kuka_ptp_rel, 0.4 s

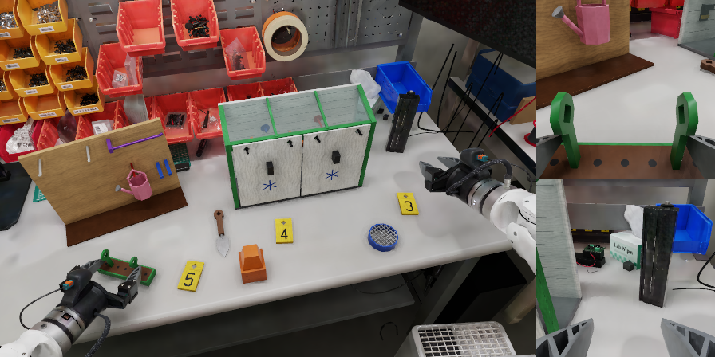R joints 25 3 -33 -101 85 11 3, 579 -402 152, 93 19 -33, 20 -98 0, 46. L joints -17 23 45 -119 -66 -3 -7, 444 331 45, 88 -33 -35, -35 -94 0, 82. Camera -8 10 774, 69 -3 -73, -8 -100 -3

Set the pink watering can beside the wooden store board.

R: GRIP(44.6)
L: PTP_REL {A1 3.28, A2 8.91, A3 -6.34, A4 -3.85, A5 2.14, A6 3.12, A7 -5.55}
L: GRIP(83.0)
